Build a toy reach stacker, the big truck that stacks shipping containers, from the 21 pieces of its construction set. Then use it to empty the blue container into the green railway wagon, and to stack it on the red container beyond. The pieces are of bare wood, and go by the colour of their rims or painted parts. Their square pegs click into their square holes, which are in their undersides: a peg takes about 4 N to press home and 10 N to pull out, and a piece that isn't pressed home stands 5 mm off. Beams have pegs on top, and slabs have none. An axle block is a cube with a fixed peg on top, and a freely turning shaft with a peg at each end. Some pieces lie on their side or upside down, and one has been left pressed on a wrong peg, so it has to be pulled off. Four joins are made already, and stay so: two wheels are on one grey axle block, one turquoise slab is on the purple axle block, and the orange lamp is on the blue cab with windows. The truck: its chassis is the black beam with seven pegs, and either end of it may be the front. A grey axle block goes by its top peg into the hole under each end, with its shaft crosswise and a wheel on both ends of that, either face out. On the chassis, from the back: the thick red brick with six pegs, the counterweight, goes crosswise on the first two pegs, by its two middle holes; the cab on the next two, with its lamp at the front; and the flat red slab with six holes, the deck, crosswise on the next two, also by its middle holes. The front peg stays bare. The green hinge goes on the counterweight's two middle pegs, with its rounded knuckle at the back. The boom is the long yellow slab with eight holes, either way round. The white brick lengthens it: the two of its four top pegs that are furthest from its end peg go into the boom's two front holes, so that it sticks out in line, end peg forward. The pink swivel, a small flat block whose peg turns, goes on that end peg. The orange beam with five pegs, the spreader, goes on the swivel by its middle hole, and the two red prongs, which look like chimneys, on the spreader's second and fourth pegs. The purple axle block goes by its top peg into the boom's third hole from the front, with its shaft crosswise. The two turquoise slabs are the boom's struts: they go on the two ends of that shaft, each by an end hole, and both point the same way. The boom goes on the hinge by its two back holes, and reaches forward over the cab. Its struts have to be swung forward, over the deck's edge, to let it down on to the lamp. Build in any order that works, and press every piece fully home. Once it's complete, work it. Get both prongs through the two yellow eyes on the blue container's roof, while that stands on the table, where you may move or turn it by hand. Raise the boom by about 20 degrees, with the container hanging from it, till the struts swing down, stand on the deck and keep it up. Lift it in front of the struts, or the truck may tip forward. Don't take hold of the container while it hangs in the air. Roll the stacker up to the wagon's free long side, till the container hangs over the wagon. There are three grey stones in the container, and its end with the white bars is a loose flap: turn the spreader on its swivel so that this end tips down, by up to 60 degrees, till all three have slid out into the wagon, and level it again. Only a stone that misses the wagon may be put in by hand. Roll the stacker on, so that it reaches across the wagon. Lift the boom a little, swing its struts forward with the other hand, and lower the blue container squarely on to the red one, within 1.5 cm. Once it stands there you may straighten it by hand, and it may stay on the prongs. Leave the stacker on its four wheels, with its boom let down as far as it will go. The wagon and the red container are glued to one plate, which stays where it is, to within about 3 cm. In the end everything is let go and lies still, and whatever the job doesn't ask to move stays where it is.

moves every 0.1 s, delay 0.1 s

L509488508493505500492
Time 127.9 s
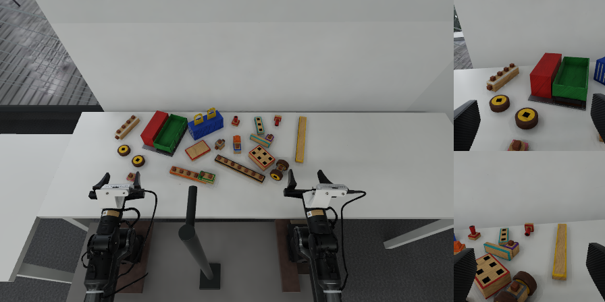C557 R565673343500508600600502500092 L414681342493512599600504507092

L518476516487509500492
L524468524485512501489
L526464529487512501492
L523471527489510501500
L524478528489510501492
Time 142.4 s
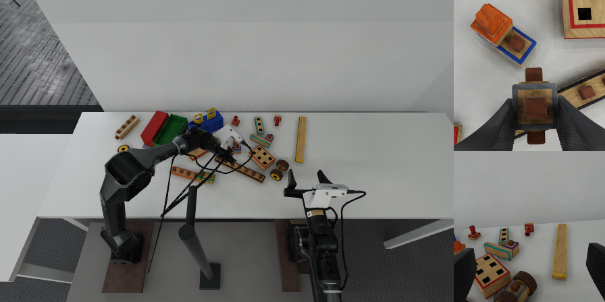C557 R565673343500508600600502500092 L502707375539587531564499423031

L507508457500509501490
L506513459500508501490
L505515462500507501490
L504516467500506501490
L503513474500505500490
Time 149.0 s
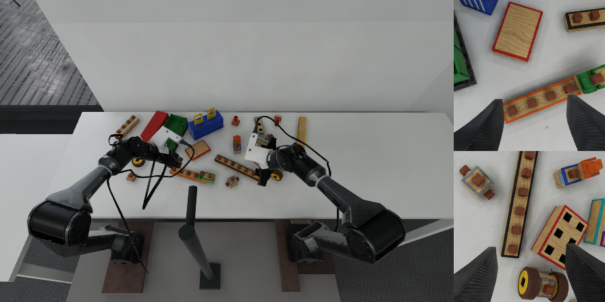C557 R527689357478590538517465592057 L453692364535585540581493442051

R479507499492479486500
R480508498492479486500
R480509496492479486500
R480509494491478487500
R481509493491478487500
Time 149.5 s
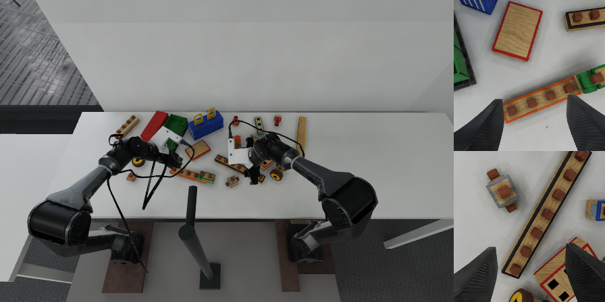C557 R517697357485597521484476596057 L453692364535585540581494442051

R484508491491479488500
R487506490492482489500
R491502490493485490500
R497495491495490493500
R500493491496492494500
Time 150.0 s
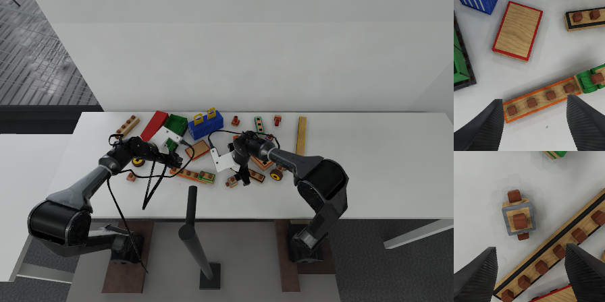C557 R509705356493599509461489591057 L453692364535585540581494442051

R501492491496492494500
R501492491496492494500
R501491491496492495500
R502491491496493495500
R502490491496493494500
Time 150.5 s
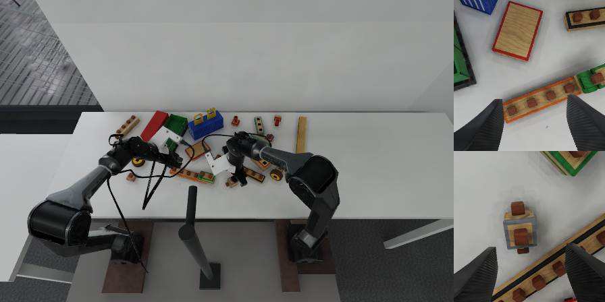C557 R507709355496600506453492588057 L453692364535585540581494442051

R502490490496493494500
R505487491496495495500
R507485492497496496500
R508483493498497497500
R508483493498498497500
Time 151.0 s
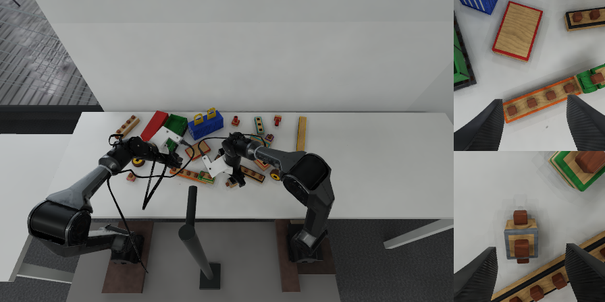C557 R505710355498600504449496586057 L453692364535585540581494442051

R508483493498498497500
R508483493498498497500
R508485493498499498500
R507489494
R506493495
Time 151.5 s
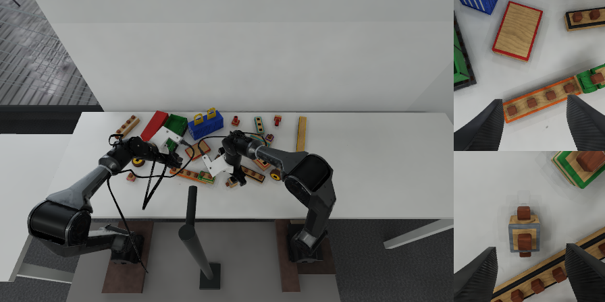C557 R506707354499600503448497585057 L453692364535585540581494442051

R504497496
R502499498
hold
hold
hold
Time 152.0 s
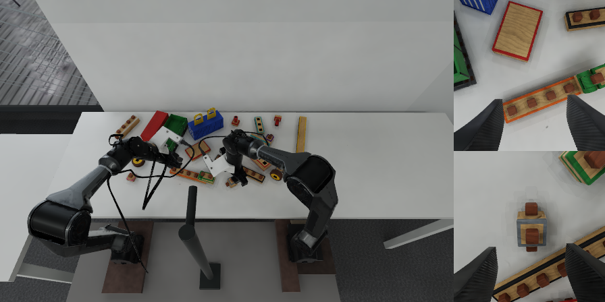C557 R507706353500600502448499585057 L453692364535585540581494442051

R499516501500501499500
R498530502501502499500
R499529502
R499532501
R499533501
R500528500
R500522500
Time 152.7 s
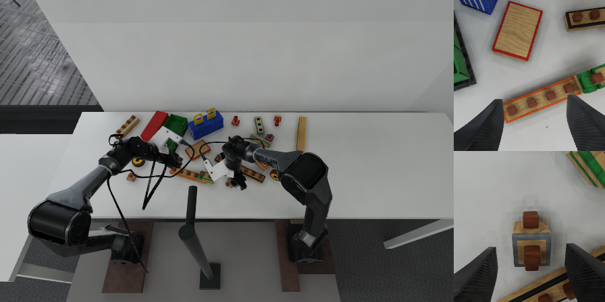C557 R507717353501600502449498586057 L453692364535585540581494442051

R500514500
R500509500
R501507499
R501507499
R501507499
R501507499
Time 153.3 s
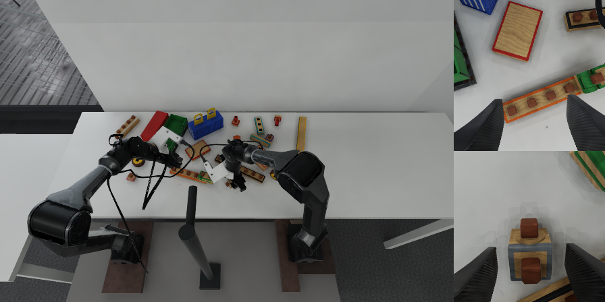C557 R507719354501600503449498586057 L453692364535585540581494442051

R501505499499502499460
R501503499500501500460
R501501500500501500460
R500501500500500500471
R500500500500500500471
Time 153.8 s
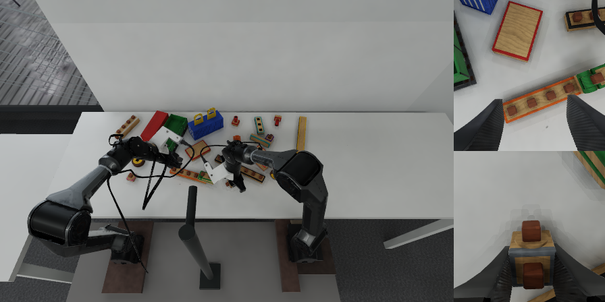C557 R507720353501600502450499586030 L453692364535585540581494442051

R500500500500500500471
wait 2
L486503506498494500506
L472507511496488501506
L466508513495486501500
L463508514495485502507
L461508515495484502507
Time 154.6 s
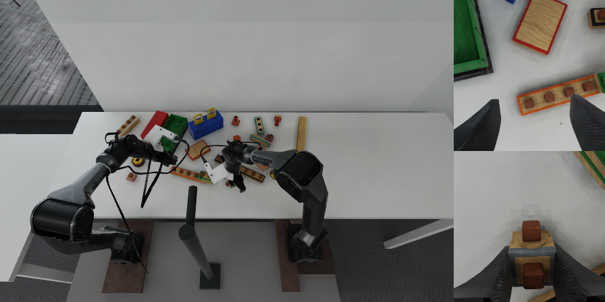C557 R507720353501600502450499586030 L443694368529587540588492454060

L464507513495485502500
L463508513495484502506
L461508514494483502506
L464507513495485501500
L462507513495484502506
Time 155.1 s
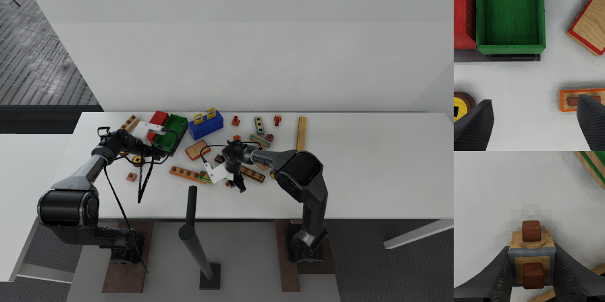C557 R507720353501600502450499586030 L429698373517590539597492476069

L460507513495484502506
L463507512495485502500
L462507512495484502500
L460507512494483502500
L463505511495485502500
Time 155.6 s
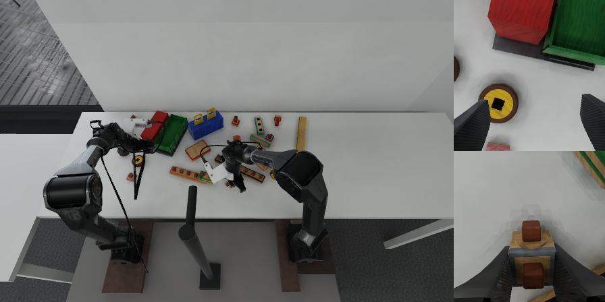C557 R507720353501600502450499586030 L414702379507593535600493499074

L461505510495484502500
L462505510495484503500
L464504509495485503500
L474501505497490502500
L478499503497492502500
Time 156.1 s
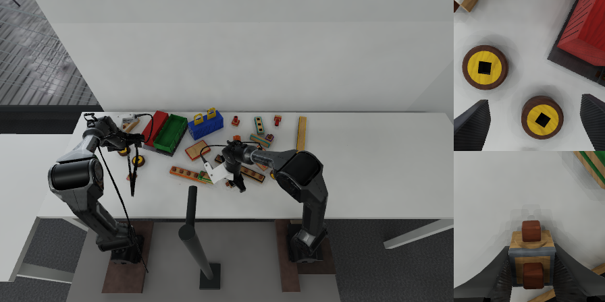C557 R507720353501600502450499586030 L401706385498596529598496520074

L479499503497493502500
L480498503497493502500
L481497501498494502500
L484496500499495502500
L486496499499496502500
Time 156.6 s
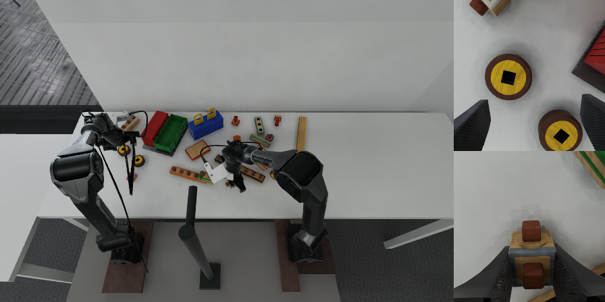C557 R507720353501600502450499586030 L395708387495597525596497528074

L487495499499496502500
L487495499499496503500
L486494499499496503500
L488494498499497502500
L491493497
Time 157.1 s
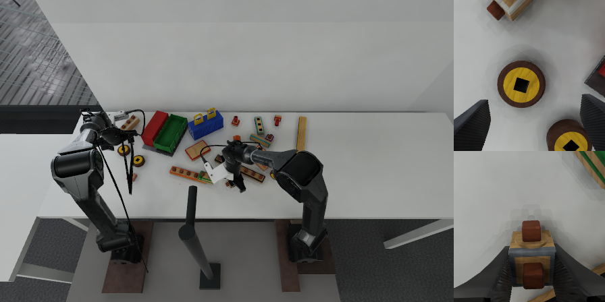C557 R507720353501600502450499586030 L392709388493597523594499533074

L494492496
L495492496
L495492496
L496492497
L497492499
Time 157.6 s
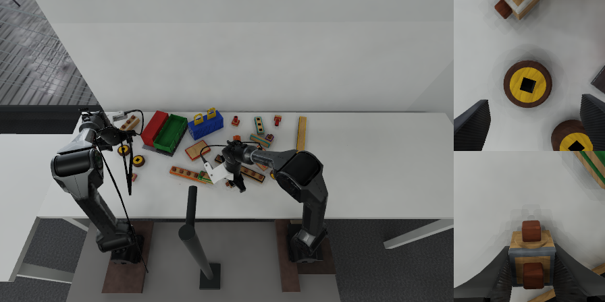C557 R507720353501600502450499586030 L391709387493597522594499534074

L499494500
L499496500
hold
hold
hold
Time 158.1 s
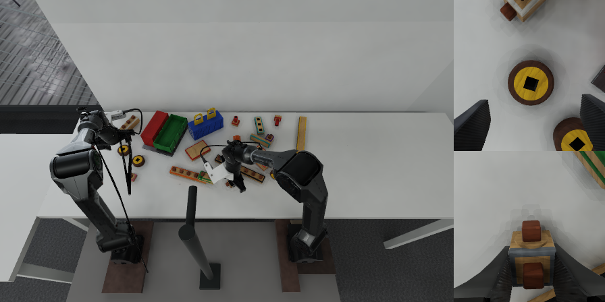C557 R507720353501600502450499586030 L390707387492597523594500534074

hold
L499515503499499501500
L497530506498499501500
L496529506
L497533506
L498533507
L499529507
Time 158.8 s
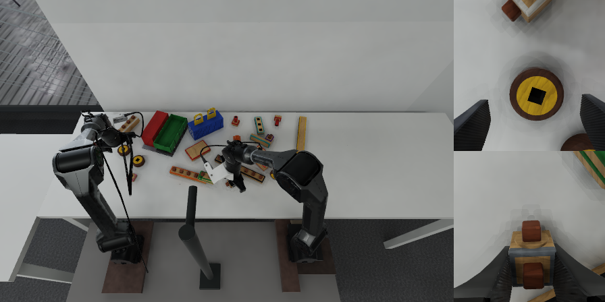C557 R507720353501600502450499586030 L388716389491597521593501536074

L500523505
L501514502
L502509501
L502507501
L502507500
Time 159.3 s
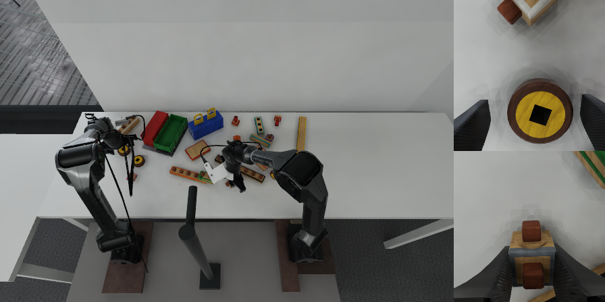C557 R507720353501600502450499586030 L388720390490597521593501536074

L502507500
L502505500
L502503500500500500460
L502502501500500500460
L501501501500500500460
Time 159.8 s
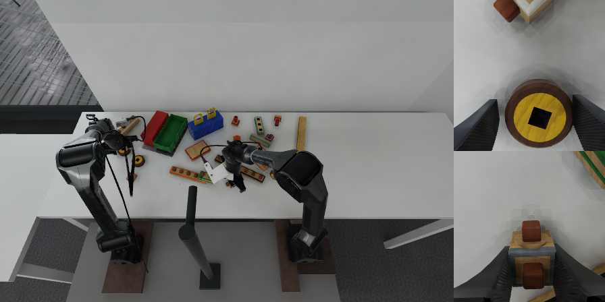C557 R507720353501600502450499586030 L388722390490597521593502535051

L500501500500499500460
L500500500500499500460
L500501500500499500460
hold
hold
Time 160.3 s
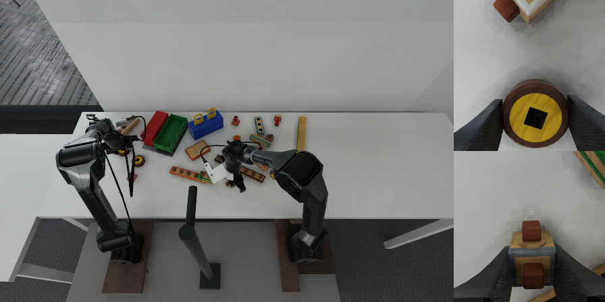C557 R507720353501600502450499586031 L388722390490597521593501536051

R497484501501501501490 L504486498499498498490
R494468502502501502490 L508472496498496496490
R484460507504502507490 L514471492496493493490
R476456510506503510490 L518472491497491490490
R471458512508504512490 L521478490497489489490
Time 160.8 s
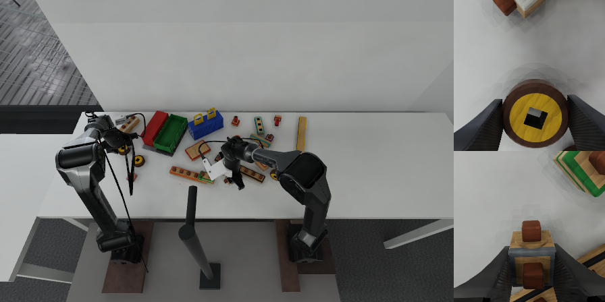C557 R503712356497600506451493587031 L392717389494598517591498542051

R478469507505504509490 L516485492497492492490
R475470507505504511490 L516485492497492491490
R471467509506505513490 L518484491497491490490
R465462511508505515490 L521483489496489488490
R472468510506504513490 L516485491497492491490
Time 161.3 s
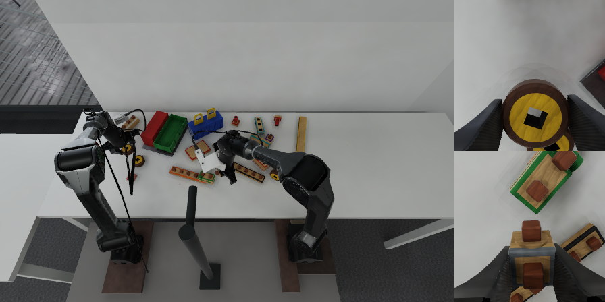C557 R494704359487598514457482589031 L398713386504599513584490554051

R468469511506504515490 L518485490496491490490
R462469512507505517490 L522484489496490488490
R460468513508505518490 L523484488495489488490
R455470513507505521490 L526483486495488486490
R451473513507506522490 L529483484494488485490
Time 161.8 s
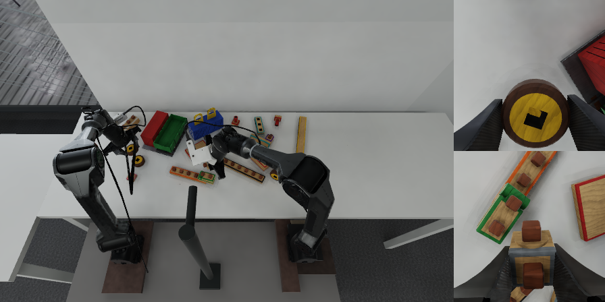C557 R483696362473594521465470589031 L405709384513599511574483565051

R456476512506505521490 L526485485494489486490
R469478509505504516490 L529485482493488484490
R480480508504502511490 L533484480492486482490
R486481507504502508490 L537482478491484480490
R488481507503502507490 L539481478491483479490
